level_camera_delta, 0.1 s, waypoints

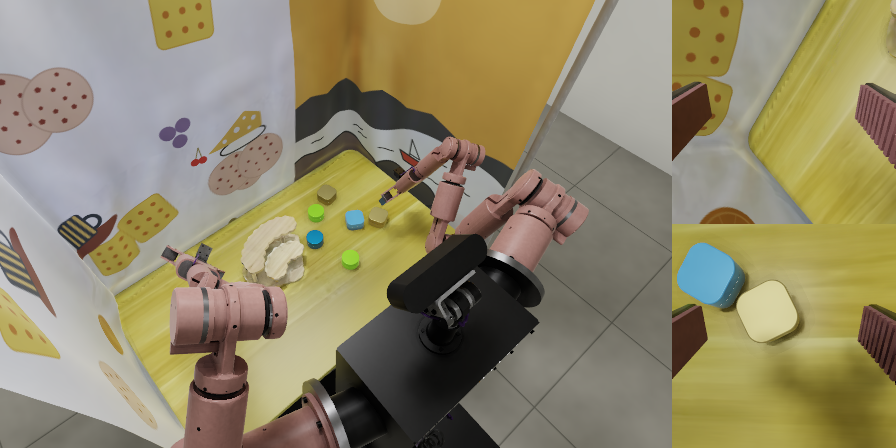R 177 1101 873, -34 91 24, 77 12 63, 81. L -353 929 539, -38 71 59, 81 56 -16, 81. Camera 1226, 0 82 57, 100 0 0

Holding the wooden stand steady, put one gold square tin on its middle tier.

R483527496509467497500 L564568561498488460500
